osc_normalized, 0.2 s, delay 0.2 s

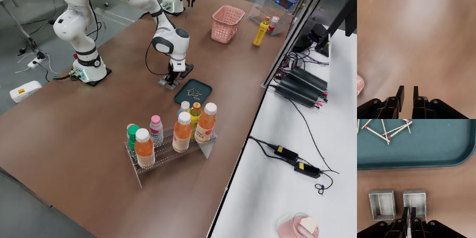R 456 -347 32, -15 1 -99, -7 -100 0, 7. L 320 124 292, 4 -7 -100, -80 -60 1, 18. Camera 888 -1139 884, -24 54 -81, 87 49 6

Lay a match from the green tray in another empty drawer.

[0.152, 0.021, 0.126, 0.012, -0.030, 0.097, 0.84, 0.000, 0.000, 0.000, 0.000, 0.000, 0.000, 0.59]
